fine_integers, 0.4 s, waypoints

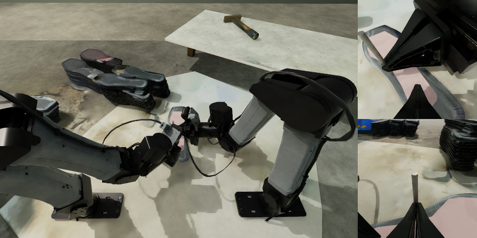R 253 11 50, 21 93 -30, 97 -22 0, 4. L 201 9 43, 69 -50 -52, -59 -81 0, 0. Camera -85 4 548, 62 -1 -79, -1 -100 0
25346,1065,4951,-16156,-12907,-11937,401,20078,896,4341,23807,-7728,13305,0

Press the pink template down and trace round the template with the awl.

24407,1,2311,-17212,-12707,-11110,0,20463,-764,3501,23343,-7604,13504,0
